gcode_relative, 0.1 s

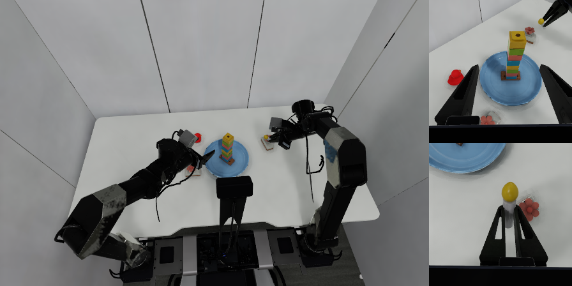R 373 -215 108, 30 57 -77, 94 -30 14, 13. L 297 60 204, 66 -68 -33, -71 -70 1, 79. Camera -151 44 878, 56 -3 -83, -7 -100 -1

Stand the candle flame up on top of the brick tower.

T1 G91 G1 X3.9 Y9.9 Z8.8 A3.8 B-1.0 C0.5 S0.0
T2 G91 G1 X-4.8 Y10.4 Z0.1 A-2.1 B-1.8 C-0.2 S90.3
